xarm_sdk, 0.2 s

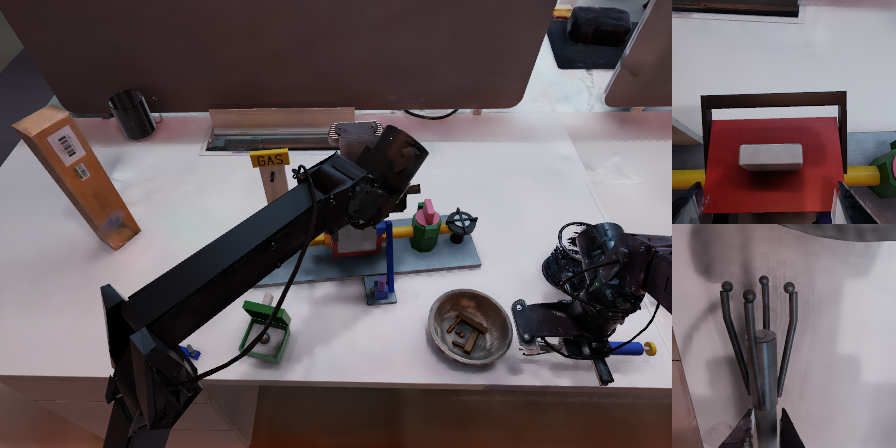R 303 -323 37, 1 1 -100, 100 3 1, 10. L 475 13 208, 74 10 -66, 14 -99 1, 57. Camera 0 1 707, 63 7 -77, 6 -100 -4
right.set_servo_cartesian([303.2, -323.5, 37.2, 179.6, -0.3, 91.7])
right.set_gripper_position(94)
left.set_servo_cartesian([475.0, 12.9, 208.0, 179.4, -48.3, 8.3])
left.set_gripper_position(548)

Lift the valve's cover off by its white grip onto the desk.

right.set_servo_cartesian([304.5, -324.4, 25.0, 179.7, -0.4, 92.0])
right.set_gripper_position(0)
left.set_servo_cartesian([492.0, 14.9, 195.1, 179.2, -48.4, 8.4])
left.set_gripper_position(560)
